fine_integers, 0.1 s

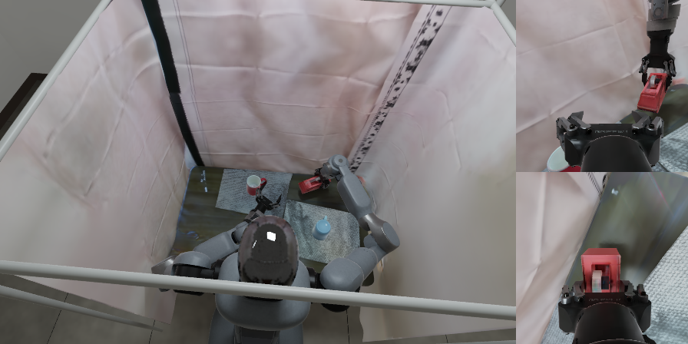R 616 -262 112, 26 9 -96, -87 -41 -27, 64. L 510 -26 186, 90 -40 -17, -43 -84 -32, 91. Camera -187 18 1431, 53 3 -85, 8 -100 2
61608,-26181,11243,-24549,15689,-2530,6430,50988,-2557,18635,22042,-8642,19827,9054

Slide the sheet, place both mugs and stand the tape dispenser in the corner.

61267,-22490,12214,-25083,14068,-2838,2260,50561,-3438,19171,21892,-8766,20006,9000
